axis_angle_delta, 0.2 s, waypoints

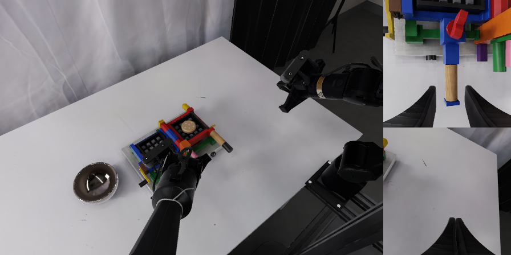R 255 -282 224, 78 -11 -62, 16 -92 37, 0. L 242 79 105, 32 -19 -93, 0 -98 20, 31. Camera 0 227 697, 49 -37 -79, -60 -80 0

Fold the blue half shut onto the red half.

right position: 0.1 0.0 0.0; rotation: -0.38 0.00 0.92 0.3
left position: 0.4 -0.5 -1.3; rotation: 0.68 -0.06 0.73 1.2; gripper: 3.0
